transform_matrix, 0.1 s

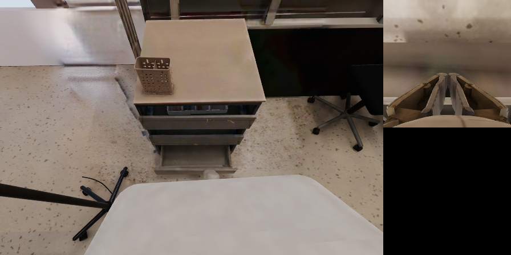R 476 -114 129, 44 -2 -90, 4 100 0, 0. Camera 171 29 1454, 46 -3 -89, -6 -100 0
matrix: -0.897 0.038 0.440 0.476 0.034 0.999 -0.017 -0.114 -0.440 0.000 -0.898 0.129; gripper: 0.000

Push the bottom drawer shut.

matrix: -0.874 0.039 0.484 0.509 0.033 0.999 -0.020 -0.115 -0.484 -0.002 -0.875 0.131
